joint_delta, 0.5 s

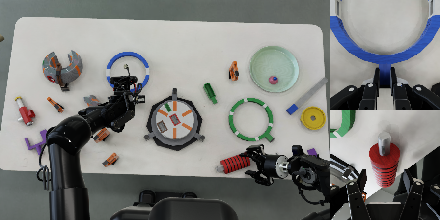R joints 71 -55 -44 91 13 26 -1, 242 -247 56, 9 58 -81, -87 -34 -34, 66. L joints -82 8 38 -58 15 -12 31, 462 183 40, 33 3 -94, 9 -100 0, 18. Camera 140 29 1358, 21 1 -98, 5 -100 0

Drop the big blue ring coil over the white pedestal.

R500500500500500500500501 L402546484374481509541482
